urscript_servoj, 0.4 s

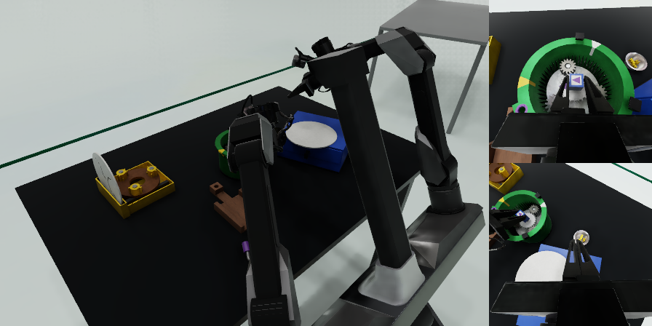R joints 2 90 -88 14 25 -23, 494 -243 193, 63 46 -62, 58 -81 -1, 0. L joints -52 124 -95 -22 44 -3, 487 -24 98, 84 -10 -53, -11 -99 1, 24. Camera -218 593 694, 61 -53 -59, -66 -75 0
servoj([0.0384, 1.5746, -1.5335, 0.2372, 0.4316, -0.3973]) # right
rq_move(255) # right
servoj([-0.8991, 2.1683, -1.6602, -0.3872, 0.7753, -0.0510]) # left
rq_move(190) # left

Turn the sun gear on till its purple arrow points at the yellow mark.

servoj([-0.8974, 2.1682, -1.6562, -0.3852, 0.7793, -0.0483]) # left
rq_move(140) # left
